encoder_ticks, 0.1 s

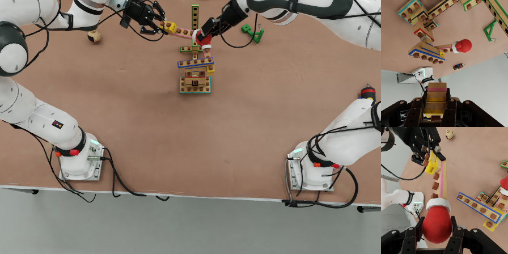R joints 54 -11 -8 -125 48 131 -18, 327 -20 399, -14 67 -73, 55 -56 -62, 50. L joints -24 -4 0 -129 -69 113 -43, 410 129 347, -22 -85 -48, 88 -38 28, 32. Camera -307 -3 1138, 36 2 -93, 5 -100 -1
2657,1927,1962,626,2591,3537,1845,50,1780,2001,2046,577,1260,3331,1562,32

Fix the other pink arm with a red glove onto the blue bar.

2658,1934,1962,631,2593,3538,1841,10,1780,2001,2046,577,1260,3331,1562,0
